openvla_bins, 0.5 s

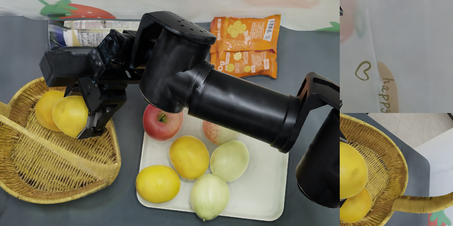R -173 10 793, -57 54 62, -40 -84 37, 74. L -329 -175 673, 26 -86 44, 96 28 -3, 107. Camera 912, 0 -16 -99

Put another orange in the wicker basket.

113 173 148 130 129 126 81 128 128 128 128 128 128 255
